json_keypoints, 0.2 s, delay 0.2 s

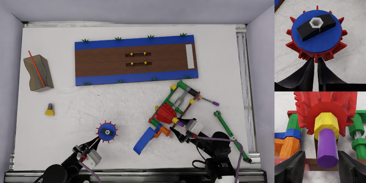R 268 -180 78, 57 74 -37, 78 -62 -3, 44. L 215 138 166, 63 -65 -43, -75 -64 -15, 3. Camera 310 -6 841, 13 -1 -99, 0 -100 1
{"right": {"points": [200.5, -268.9, 122.5, 243.2, -160.5, 79.4, 293.7, -200.4, 77.3]}, "left": {"points": [139.3, 215.2, 217.2, 206.5, 130.5, 164.0, 223.6, 145.0, 167.3]}}

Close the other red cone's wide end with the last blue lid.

{"right": {"points": [204.4, -268.2, 123.4, 249.3, -160.0, 81.3, 300.2, -201.7, 80.0]}, "left": {"points": [139.2, 215.1, 217.2, 207.4, 131.2, 164.2, 222.5, 144.0, 167.1]}}
